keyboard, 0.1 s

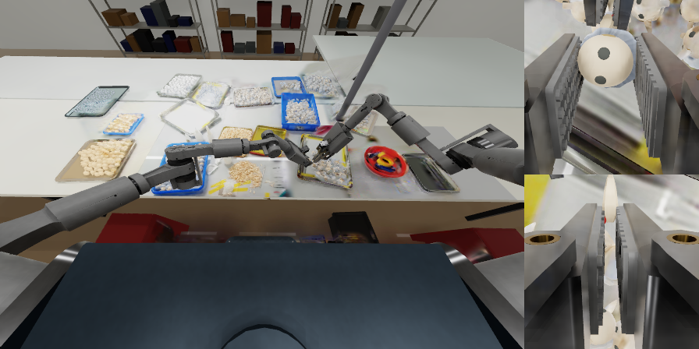R 284 594 478, -33 94 -5, -16 0 99, 5. L 241 590 466, 67 71 22, 32 -1 -95, 23. Base. Head 0 57. Camera 666, 1 84 54, 100 -1 0

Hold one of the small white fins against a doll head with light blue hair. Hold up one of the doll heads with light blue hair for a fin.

R> d10 w15 x5 L> a1 w3 x5
